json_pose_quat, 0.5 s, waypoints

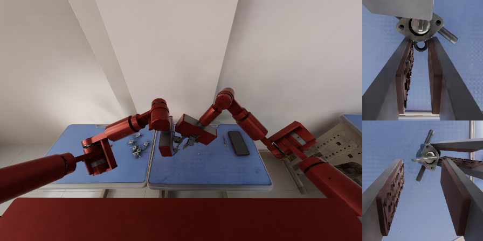R 424 -2 106, -3 47 -88, 15 88 46, 28. L 421 47 66, 0 -8 -100, -100 1 0, 11. Base. Head 0 48. Camera 111 -2 637, 67 0 -74, 0 -100 0
{"right": {"position": [0.424, -0.002, 0.106], "rotation": [0.034, -0.067, -0.968, -0.239], "gripper": 0.028}, "left": {"position": [0.421, 0.047, 0.066], "rotation": [0.027, 0.704, -0.709, 0.028], "gripper": 0.011}, "base": [0.000, 0.000, 0.000], "head": [0.000, 0.837]}

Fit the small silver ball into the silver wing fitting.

{"right": {"position": [0.451, -0.036, 0.079], "rotation": [0.008, -0.019, -0.987, -0.158], "gripper": 0.027}, "left": {"position": [0.420, 0.045, 0.068], "rotation": [0.029, 0.703, -0.710, 0.030], "gripper": 0.000}, "head": [0.000, 0.835]}
